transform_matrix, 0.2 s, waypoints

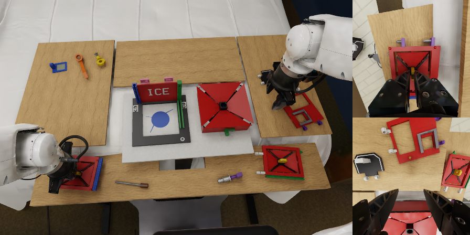R 455 -290 109, 0 -1 -100, -100 -3 0, 58. L 258 352 17, 1 0 -100, 99 -10 1, 7. Camera 89 34 735, 44 -2 -90, -4 -100 0
right matrix: 0.033 -0.999 0.002 0.455 -0.999 -0.033 -0.007 -0.290 0.007 -0.001 -1.000 0.109; gripper: 0.058
left matrix: 0.104 0.995 0.007 0.258 0.995 -0.104 0.000 0.352 0.001 0.007 -1.000 0.017; gripper: 0.007

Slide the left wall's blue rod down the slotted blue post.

right matrix: 0.033 -0.999 -0.003 0.452 -0.999 -0.033 0.002 -0.272 -0.002 0.003 -1.000 0.119
left matrix: 0.093 0.996 0.001 0.257 0.996 -0.093 -0.002 0.351 -0.001 0.001 -1.000 0.029; gripper: 0.000
